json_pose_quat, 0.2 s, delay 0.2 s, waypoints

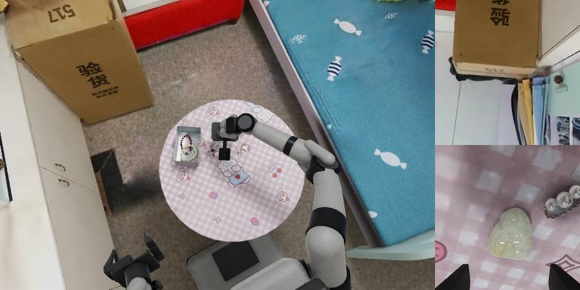R 531 -171 49, 15 -9 -98, 50 86 0, 44. L 281 259 378, 78 -1 -62, -3 100 -4, 89. Camera 159 65 1291, 27 -15 -95, -48 -88 0
{"right": {"position": [0.531, -0.171, 0.049], "rotation": [0.085, 0.260, 0.962, -0.024], "gripper": 0.044}, "left": {"position": [0.281, 0.259, 0.378], "rotation": [0.436, -0.021, 0.900, -0.013], "gripper": 0.089}}

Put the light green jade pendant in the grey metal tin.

{"right": {"position": [0.535, -0.174, 0.034], "rotation": [0.084, 0.262, 0.961, -0.021], "gripper": 0.045}}
